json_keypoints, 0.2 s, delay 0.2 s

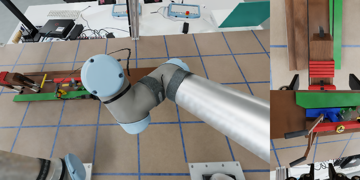R 513 135 286, 60 27 -76, -12 96 25, 27. L 567 739 241, 0 1 -100, -100 1 0, 84. Camera 219 -14 696, 41 3 -91, -2 -100 -5
{"right": {"points": [441.2, 102.6, 376.5, 515.4, 112.6, 279.9, 509.8, 157.8, 291.7]}, "left": {"points": [567.2, 738.7, 361.4, 514.9, 739.6, 241.5, 619.1, 739.0, 241.3]}}

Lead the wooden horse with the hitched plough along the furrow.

{"done": true}
